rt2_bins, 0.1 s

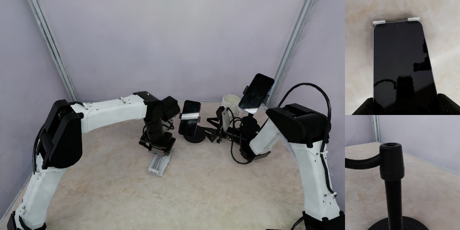R 453 -151 90, 55 83 -3, 83 -55 0, 66. L 310 56 87, 9 -7 -99, -39 -92 3, 72. Camera -161 5 661, 77 0 -64, -1 -100 0

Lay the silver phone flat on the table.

0 133 135 124 127 130 127 73 127 129 130 128 127 128 168
